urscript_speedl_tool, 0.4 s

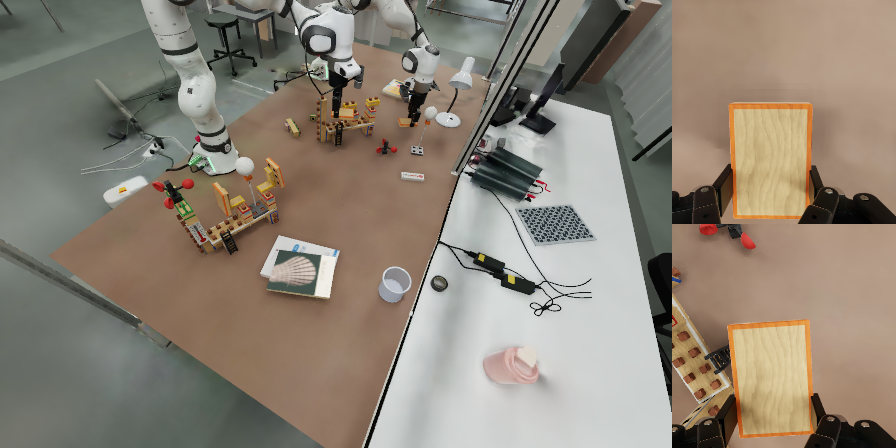R 40 620 1052, 2 100 -1, -10 -1 -99, 64. L 453 810 1312, 0 100 0, -4 0 100, 63. Camera 860, 5 80 60, 100 -6 0

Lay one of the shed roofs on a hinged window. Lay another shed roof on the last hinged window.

speedl(in_tool([0.076, -0.239, -0.001, 0.00, 0.01, -0.64]), a=5) # right
rq_move(189) # right
speedl(in_tool([0.000, 0.000, 0.000, 0.00, 0.00, 0.00]), a=5) # left
rq_move(188) # left
